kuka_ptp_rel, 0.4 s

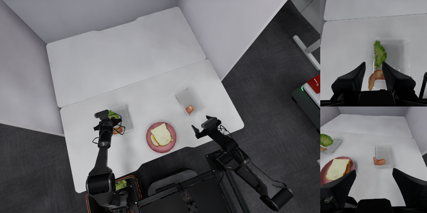R joints 15 46 -21 -9 19 9, 240 -256 189, 75 16 -64, 21 -98 -1, 99. L joints -8 110 -73 19 32 -24, 456 266 113, 46 11 -88, 3 -99 -11, 44. Camera 142 34 1103, 28 -11 -95, -35 -94 0

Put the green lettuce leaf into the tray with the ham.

R: GRIP(99.8)
L: PTP_REL {A1 0.58, A2 3.81, A3 -1.68, A4 0.16, A5 -2.25, A6 -0.07}
L: GRIP(43.7)
